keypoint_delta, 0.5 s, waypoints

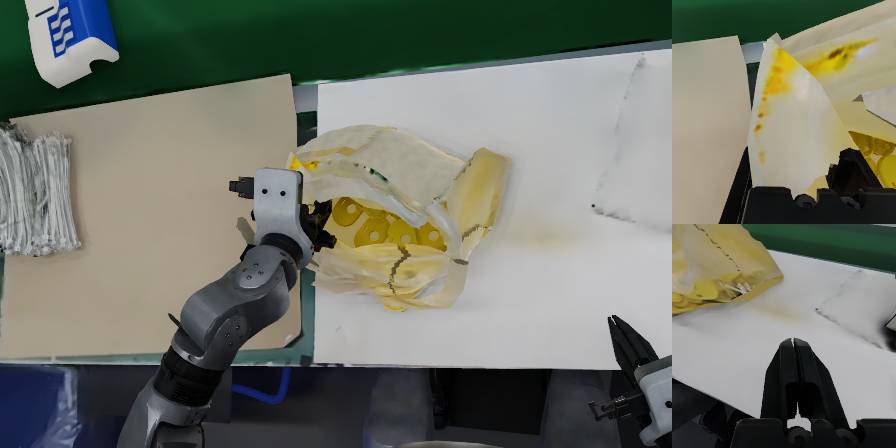R 119 631 -1, -34 38 86, 93 0 37, 0. L -201 638 165, 13 65 75, 99 -1 -17, 29. Camera 711, -26 95 18, 96 26 0

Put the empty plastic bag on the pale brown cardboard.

R499500500 L501508501502504495493505496
